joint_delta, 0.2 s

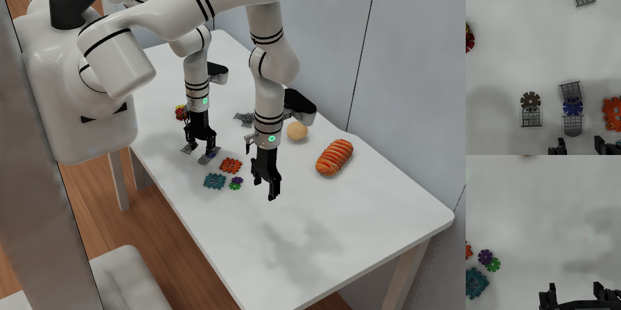R joints 102 68 -42 98 -28 16 22, 291 -248 122, 1 0 -100, 0 -100 0, 54. L joints -69 -111 143 73 118 77 -288, 268 26 54, 0 0 -100, 49 -87 0, 43. Camera -185 -890 909, 39 65 -65, 86 -52 0

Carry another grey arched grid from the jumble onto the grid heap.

R500500500500500500500501 L491495526491492480486501
